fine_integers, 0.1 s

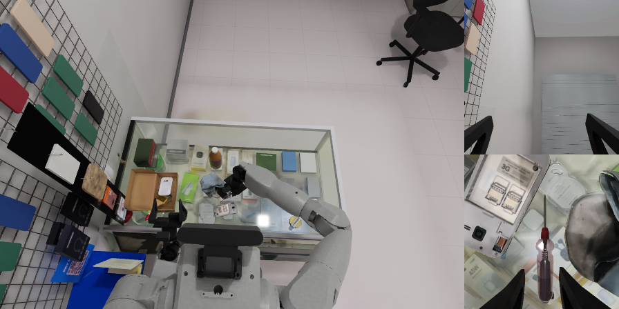R 483 -17 31, -21 20 -96, 71 70 -1, 33. L 319 216 383, 73 4 69, 5 -100 0, 89. Camera 57 -16 1336, 44 0 -90, 5 -100 2
48329,-1727,3053,-11016,-26434,-1554,3273,31904,21601,38279,-12279,-345,-28461,8890

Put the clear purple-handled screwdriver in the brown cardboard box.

48292,-1511,2300,-11019,-26480,-1546,3335,31906,21608,38266,-12277,-342,-28444,8890
